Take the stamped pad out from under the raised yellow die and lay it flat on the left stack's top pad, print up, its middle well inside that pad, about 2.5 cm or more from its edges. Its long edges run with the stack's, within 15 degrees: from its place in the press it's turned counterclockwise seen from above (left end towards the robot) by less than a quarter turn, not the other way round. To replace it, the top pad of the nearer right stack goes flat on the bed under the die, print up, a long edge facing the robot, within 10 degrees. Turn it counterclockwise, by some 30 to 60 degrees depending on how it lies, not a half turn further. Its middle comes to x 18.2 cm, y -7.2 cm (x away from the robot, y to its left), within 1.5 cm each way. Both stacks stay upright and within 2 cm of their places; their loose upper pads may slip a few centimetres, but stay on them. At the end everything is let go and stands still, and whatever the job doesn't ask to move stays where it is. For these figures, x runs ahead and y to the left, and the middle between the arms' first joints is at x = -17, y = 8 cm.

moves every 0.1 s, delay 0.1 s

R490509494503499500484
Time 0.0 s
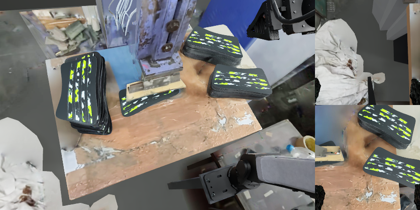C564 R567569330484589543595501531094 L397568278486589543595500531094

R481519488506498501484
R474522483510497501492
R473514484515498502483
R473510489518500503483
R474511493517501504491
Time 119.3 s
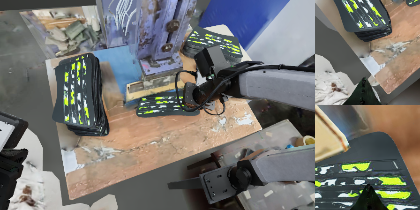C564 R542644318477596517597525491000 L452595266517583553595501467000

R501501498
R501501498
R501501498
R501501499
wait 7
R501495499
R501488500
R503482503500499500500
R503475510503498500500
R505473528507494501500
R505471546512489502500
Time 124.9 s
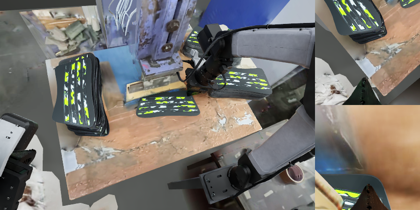C564 R546644326479597491597522508000 L460597266519583552593502463000

R502489506507499499500 L525510519505492500500
R502486513513498499500 L528508520507492499500
R503484515516497498500 L536508520508493499500
R502484520516497498500 L527506517507494499500
R504484525519496497500 L526506520507493499500
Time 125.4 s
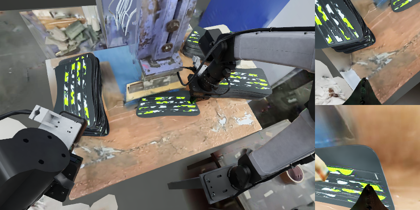C564 R548643320480597487598521507000 L472603271514583554594506466000

R506485525521494495500 L528505523508493499500
R508484525523493493500 L536509524508494500500
R505484528523494495500 L529502521508495498500
R506487533523493493500 L529498525510495497500
R509490535524492492500 L529499529510495496500
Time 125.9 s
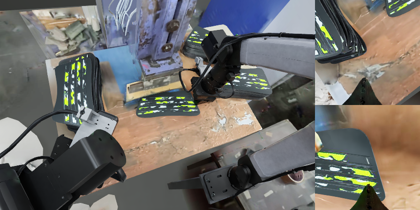C564 R551641318486599491598515512000 L481610276509582557595510469000

R509491537524491491500 L531503530509496498500
R507491538524492493500 L530510531508497498500
R503491540524493495500 L529510534509497498500
R501492539523494496500 L527508532509497498500
R499490539522495497500 L526509535509497499500
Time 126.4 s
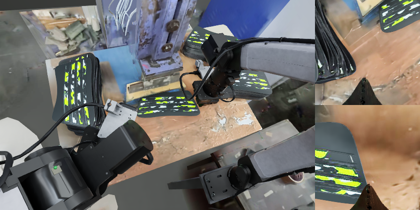C564 R555643318495600495598506520000 L491619286507580560595513472000

R497487540521496499500 L527510536509497499500
R496486539521497500500 L524509535508498499500
R495486538520497500500 L520513536508498500500
R496486538520497500500 L516514536508498500500
R496486537520497500500 L513511532507498500500
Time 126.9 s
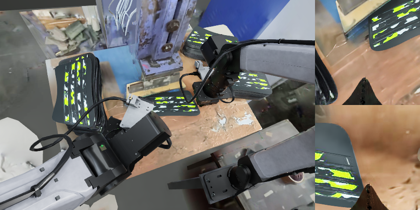C564 R555643319496600498597504522000 L499628296506578563596514474000

R495488534518498501500 L508510528506499500500
R494491528514499501500 L504507525506499500500
R495496522510500501500 L502506523505499500500
R496497516507500501500 L502503518505500500500
R496498512505500502500 L502503516504500500500
